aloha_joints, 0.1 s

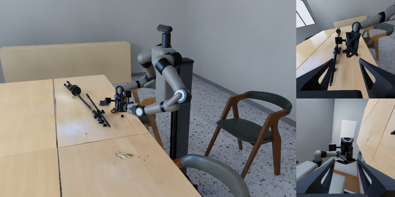R joints 27 42 8 -115 68 66 -68, 334 -93 163, 15 96 23, 17 20 -96, 61. L joints 4 61 -42 -124 10 -18 -30, 338 -27 171, 15 -97 -18, -98 -12 -16, 72. Torso joints 690. Base. Camera 705 1615 832, -30 -89 -34, -95 32 0
[0.069, 1.058, -0.734, -2.169, 0.178, -0.313, -0.529, 0.80, 0.467, 0.725, 0.136, -2.016, 1.181, 1.157, -1.193, 0.68, 0.690, 0.000, 0.000, 0.000]

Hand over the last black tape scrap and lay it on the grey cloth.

[0.004, 1.054, -0.745, -2.188, 0.163, -0.150, -0.539, 0.82, 0.490, 0.789, 0.220, -2.036, 1.176, 1.152, -1.195, 0.65, 0.690, 0.000, 0.000, 0.000]
